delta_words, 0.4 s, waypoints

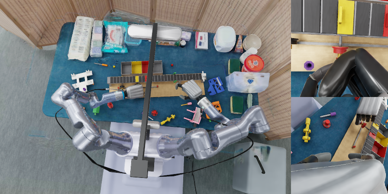R 194 1140 372, -61 79 -1, -48 -36 80, 38, tips -13 96 122, -23 133 135, -28 81 85, -45 82 78, -63 85 73. L -50 1264 413, 7 96 26, 99 -10 8, 9, tips -6 95 113, 14 111 143, 16 84 79, 34 89 74, 51 87 66. Camera 1304, 0 96 29, 100 0 0

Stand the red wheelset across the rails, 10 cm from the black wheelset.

R right 0 tipaway 0 open 6t500501499i500499500 L left 1 down 3 away 12 tipaway 0 close 9t500500500i500500500
